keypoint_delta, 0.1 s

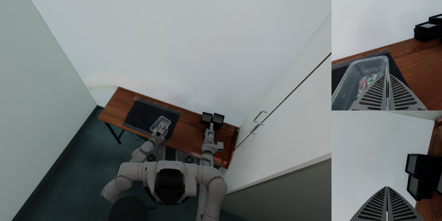R 337 1179 590, 26 14 96, 5 99 -16, 0. L -9 1332 631, 46 50 74, 78 17 -60, 2. Camera 1397, -1 85 52, 100 1 0

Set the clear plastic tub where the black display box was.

R500500500 L508501498497498503504499498
